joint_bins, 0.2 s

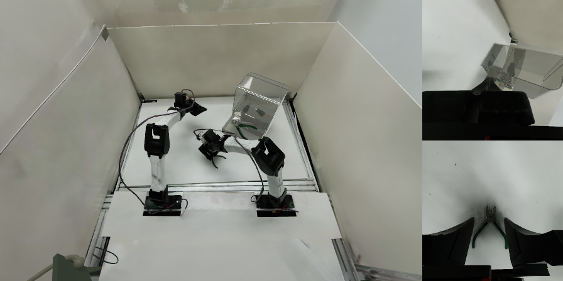R joints 50 114 77 -22 -1 0, 286 45 30, 31 40 -86, 78 -63 -1, 60. L joints -12 128 100 -6 31 -66, 555 82 151, 61 -63 -47, 25 -41 88, 0. Camera -182 20 954, 52 2 -85, 0 -100 -2

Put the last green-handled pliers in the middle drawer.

128 130 122 136 128 128 173 128 128 128 128 128 128 0
